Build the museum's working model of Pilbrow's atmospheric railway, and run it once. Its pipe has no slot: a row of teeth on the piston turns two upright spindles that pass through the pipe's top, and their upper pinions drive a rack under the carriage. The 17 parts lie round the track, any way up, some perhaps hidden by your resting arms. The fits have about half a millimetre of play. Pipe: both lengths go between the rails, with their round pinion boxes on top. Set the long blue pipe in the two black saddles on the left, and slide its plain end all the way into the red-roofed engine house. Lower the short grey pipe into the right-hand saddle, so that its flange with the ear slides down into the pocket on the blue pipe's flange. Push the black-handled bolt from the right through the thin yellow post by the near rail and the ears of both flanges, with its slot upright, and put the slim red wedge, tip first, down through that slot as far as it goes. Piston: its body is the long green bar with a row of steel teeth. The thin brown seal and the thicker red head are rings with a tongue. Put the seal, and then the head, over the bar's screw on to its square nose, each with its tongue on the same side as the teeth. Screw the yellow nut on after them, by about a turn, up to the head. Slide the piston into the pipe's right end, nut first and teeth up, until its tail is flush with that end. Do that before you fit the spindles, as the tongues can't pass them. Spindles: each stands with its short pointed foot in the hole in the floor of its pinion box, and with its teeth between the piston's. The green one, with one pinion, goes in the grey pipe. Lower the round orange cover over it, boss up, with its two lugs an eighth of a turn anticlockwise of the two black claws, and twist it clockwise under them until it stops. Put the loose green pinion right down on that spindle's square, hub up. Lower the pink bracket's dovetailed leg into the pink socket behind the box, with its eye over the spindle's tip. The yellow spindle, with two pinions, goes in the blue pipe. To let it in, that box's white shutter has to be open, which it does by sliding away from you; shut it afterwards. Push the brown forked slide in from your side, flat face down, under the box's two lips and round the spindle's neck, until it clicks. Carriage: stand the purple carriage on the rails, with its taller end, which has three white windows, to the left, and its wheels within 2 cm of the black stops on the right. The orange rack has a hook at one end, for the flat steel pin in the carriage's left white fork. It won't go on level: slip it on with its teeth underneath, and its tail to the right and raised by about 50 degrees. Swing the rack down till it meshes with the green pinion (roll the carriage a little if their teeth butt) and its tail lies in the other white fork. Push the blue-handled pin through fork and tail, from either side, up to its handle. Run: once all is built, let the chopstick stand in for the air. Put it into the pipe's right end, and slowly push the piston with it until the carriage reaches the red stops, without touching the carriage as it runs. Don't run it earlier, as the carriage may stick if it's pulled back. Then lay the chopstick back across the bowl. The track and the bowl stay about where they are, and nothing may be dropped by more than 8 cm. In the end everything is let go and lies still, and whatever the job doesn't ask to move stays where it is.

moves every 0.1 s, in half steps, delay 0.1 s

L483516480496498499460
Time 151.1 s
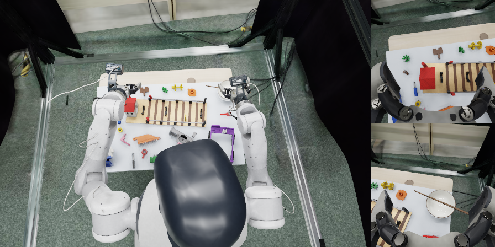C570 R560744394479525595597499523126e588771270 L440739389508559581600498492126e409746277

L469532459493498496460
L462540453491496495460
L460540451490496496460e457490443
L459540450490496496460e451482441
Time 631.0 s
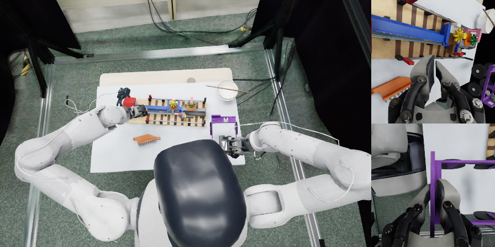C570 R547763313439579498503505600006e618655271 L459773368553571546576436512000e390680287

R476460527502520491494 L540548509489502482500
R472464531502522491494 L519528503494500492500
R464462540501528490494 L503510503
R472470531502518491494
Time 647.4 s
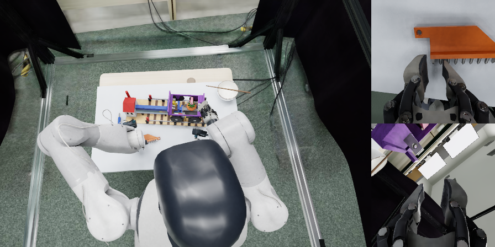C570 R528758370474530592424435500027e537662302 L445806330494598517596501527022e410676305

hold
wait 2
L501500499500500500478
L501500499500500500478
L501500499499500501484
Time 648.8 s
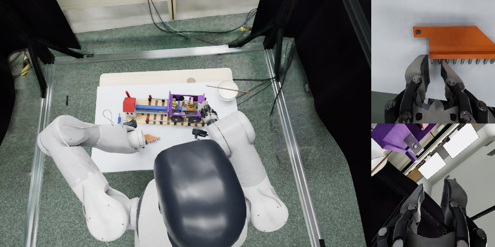C570 R528758370474530592424435500027e537662302 L445805330494598517596501527017e410675305

L500460503
L499458501
L499474501
L500490503
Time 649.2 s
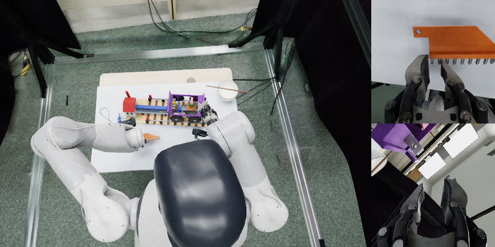C570 R528758370474530592424435500027e537662302 L446799330494598517596501527017e408671302

hold
hold
L502484504499510499490
L507468507499518499490
Re534496516 L512462513500528497490
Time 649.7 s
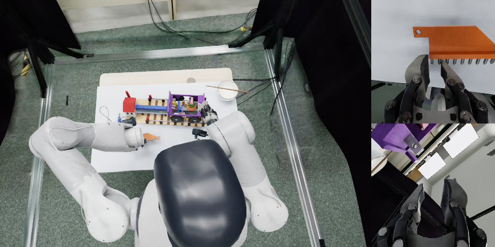C570 R528758370474530592424435500027e538662302 L446796330496599516597501522017e409668301

Re545496521 L515464513498536496490
L512466516498536496490
L512468519498536496490
Re536500516 L511468521500536497490
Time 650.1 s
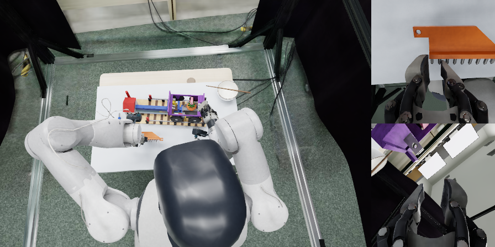C570 R528758370474530592424435500027e543661305 L450789332503599514600497497017e411661299

Re548500521 L512468519503536497490e499482486
L512468519502536494490e493486483
L517468517501536493490
Re538504515 L514466520504536496490
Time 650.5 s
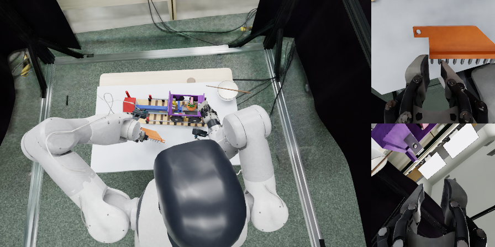C570 R528758370474530592424435500027e549661307 L452784334510599513596494472017e412657296

Re548504518 L515468519504536496490
L514468518505536494490
L512468519505536494490e488494487
L512468519505536494490e485498487
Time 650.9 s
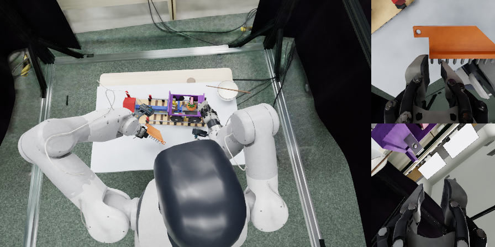C570 R528758370474530592424435500027e555662309 L456777337518598511582491444017e412653294

Re519502506 L517466520507534493490
Re520504507 L518466519507534493490
L517468520507536493490
L517468520509536492490
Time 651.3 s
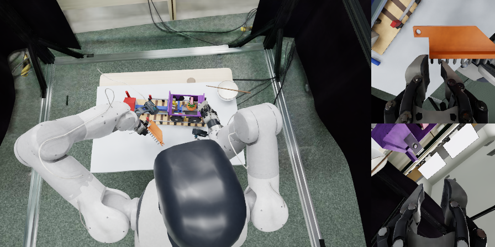C570 R528758370474530592424435500027e557662310 L459771340526596508564489424017e410653292

L517466520511534491490
L518466519511534491490e481508491
L517466520511534491490e480512493
L519468517511534491490
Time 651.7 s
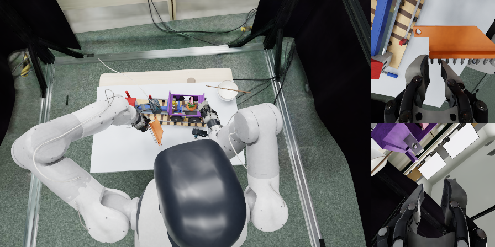C570 R528758370474530592424435500027e557662310 L462765343533594507540492409017e408653290

L519470517511534491490
Re513502503 L519470517511534491490
Re513502503 L517470517512534489490
L519470517512532489490
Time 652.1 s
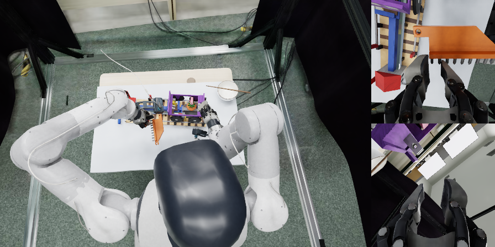C570 R528758370474530592424435500027e558662310 L466759346540592504514498401017e406655290

L519470517512532489490
L513482512508518494490e486516501
L512484511508514494490
L515484510509520492490
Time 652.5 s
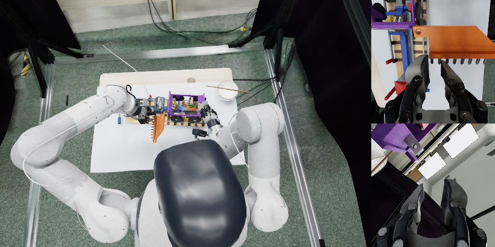C570 R528758370474530592424435500027e559662311 L469754349545589503495506400017e403658290

L515482513508520491490
L509490508504510496490
L507492507504508496490
L507490507505512497490e507494504
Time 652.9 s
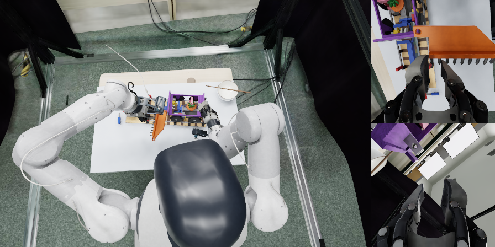C570 R528758370474530592424435500027e559662311 L471751351549587502485510402017e402660290

L509488508507512495490e510492504
L508490509505512497490
L508490509507512495490
L506494505504508498490
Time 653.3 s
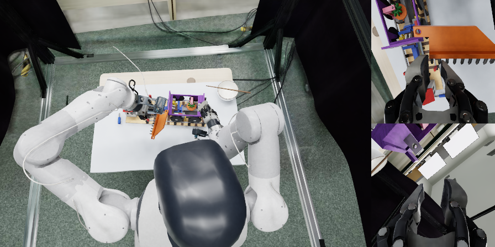C570 R528758370474530592424435500027e559662311 L473749352552586501475516404017e403660291

L503496503e506494502
hold
hold
R501502501 L509490511508512494490
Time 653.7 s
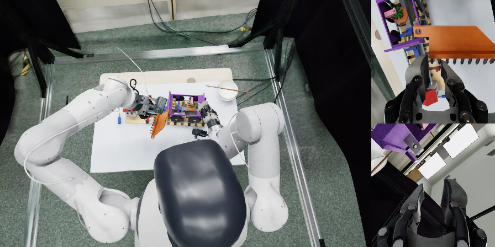C570 R528758370474530592424435500027e559662311 L473749352552585500473516405017e404660292

L519480517515526489490
L525478520516530488490
L527478521516530488490e517504517
L527480524518530486490e524496518
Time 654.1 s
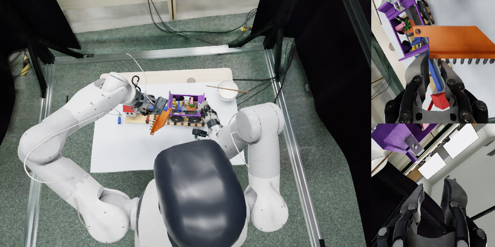C570 R528758370474530592424435500027e559662311 L477745355558582499458528414017e403663294

L521486524518530489490
L521488524519528488490
L527488524519528488490
L528490522521528489490
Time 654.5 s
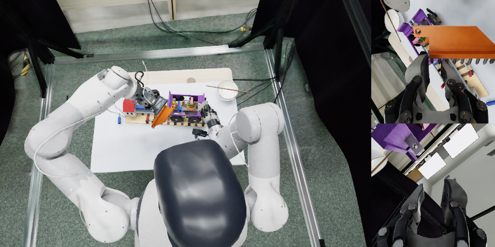C570 R528758370474530592424435500027e559662311 L482742360564577496443544431017e407664297

L530492524522528487490
L527494524522528487490
L527496524521528489490
L528498525522526487490
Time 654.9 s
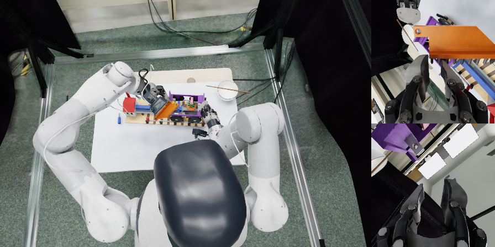C570 R528758370474530592424435500027e559662311 L488740365570572494435559453017e411667302

L528500525522526487490
L527502524522526487490
L528502525523524486490
L528502525523524486490
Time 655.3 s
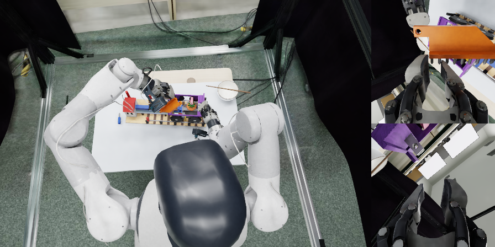C570 R528758370474530592424435500028e559662311 L494739369575566491434571477017e416671307

L528502525523524486490
L528502525526524486490
L528502525526522486490
L528500525525522484490
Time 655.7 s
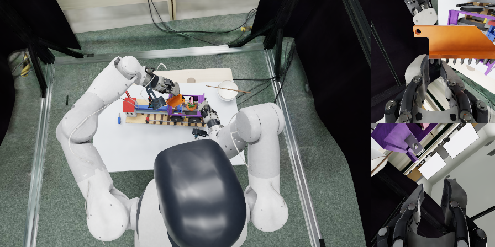C570 R528758370474530592424435500028e559662311 L499739374579561489439579500017e420676311

L528502525525522484490
R475486489499500492500 L523504523522518487490
R449474479500498484500 L520502520521514489490
R432468471502494486500 L518500519519512490490
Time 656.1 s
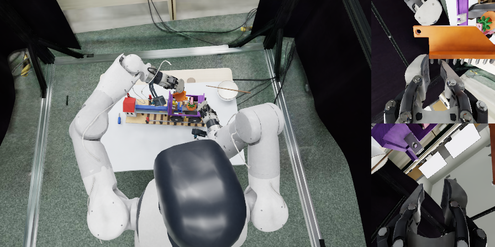C570 R526757369476531592421438501028e558661309 L505739379583554486451583526017e427683315

R433468473500496484500 L510502509510508495490
R435468474500496484500e493480481 L504502504
R438468477501494487500e499486486
R464480487501498493500
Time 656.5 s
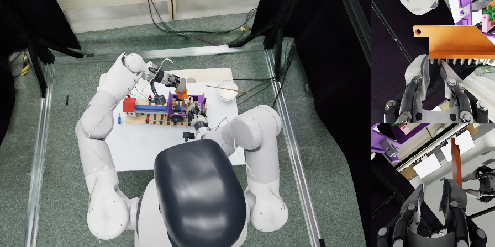C570 R513751364478533592415448498028e554656305 L506739381584552486454582534017e430686316

R467486495501498496500
R467488498501498493500
R466486496501498493500
R471490496501498493500e504504504
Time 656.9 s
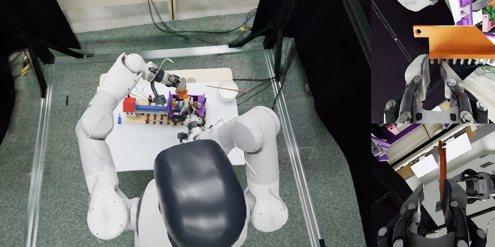C570 R507748363479534592412452497028e553655303 L506739381584552486454582534017e430686316

R480494498e512506511
R490500505
R494504510
R495506512
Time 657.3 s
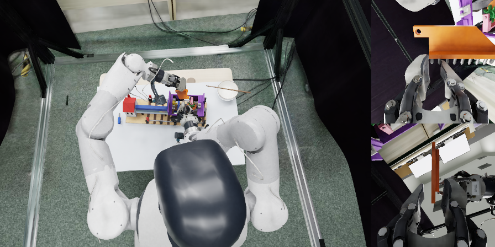C570 R504747363479534592411454496028e553656304 L506739381584552486454582534017e430686316

R495506512
R495506512e509512514
R496506510e514512515
R499504504
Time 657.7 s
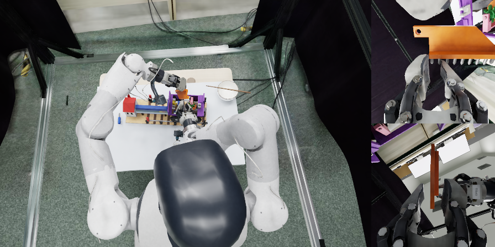C570 R503748366479534592411454496028e554657306 L506739381584552486454582534017e430686316

hold
hold
hold
R499500504499502501500
R496502510497506503500
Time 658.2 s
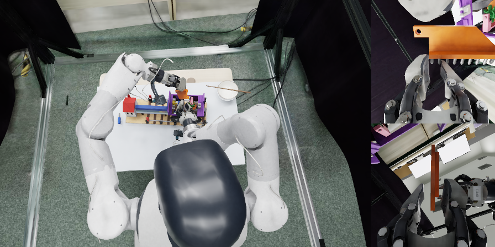C570 R503748366479534592411454497028e555658307 L506739381584552486454582534017e430686316

R494508522
R490512526
R494512524
R497510519e511516515
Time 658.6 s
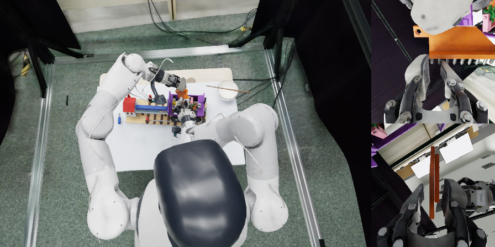C570 R502749370481535592412452499028e554660308 L506739381584552486454582534017e430686316

R497510516e514516515
R498508514
R497506513
R498506514
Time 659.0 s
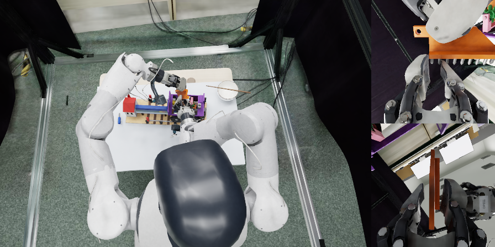C570 R501751374480535592412453499028e556663311 L506739381584552486455582534017e430686316

R498506509
R498506506
R496506507e512510511
R499504504e513508509
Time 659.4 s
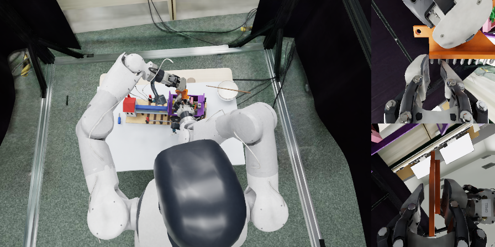C570 R500751376481535592412453499028e556664311 L506739381584552486455582534017e430686316

hold
hold
hold
R499500499500498500472
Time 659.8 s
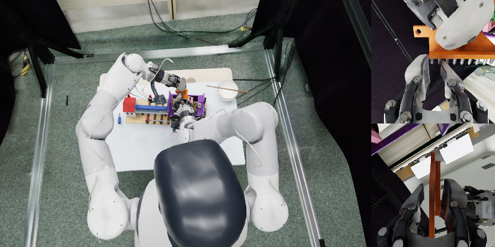C570 R500752377481535592412453499028e557665312 L506739381584552486455582534017e430686316

R500500500500498500472
R501502499497500500484
R500500500497500500492
R500500500500500500492
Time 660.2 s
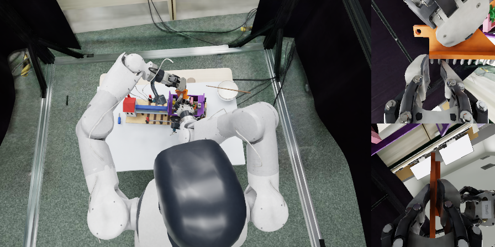C570 R500752377480535591412453499008e557665312 L506739381584552486455583534017e430686316

R500500500500500500492
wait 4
L499500499500500500515
L499500499500500500515
L500500500500500500513
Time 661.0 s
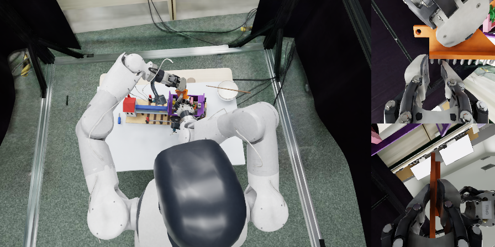C570 R500752377480536591412453499008e557665312 L506739381584552486455583534018e430686316

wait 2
L497502500
L497502500
L497504500
L497504500
L497504500
L497504500
L497504500
L497504500
L497504500
L497504500
L483490501
L470478503
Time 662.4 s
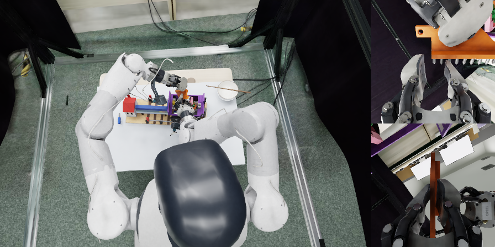C570 R500752376480536591412453499008e557665312 L507738380584552486455583534030e430686316

L463470505
R501506499 L466466505
R501506499 L478476504
R501504499 L492488503
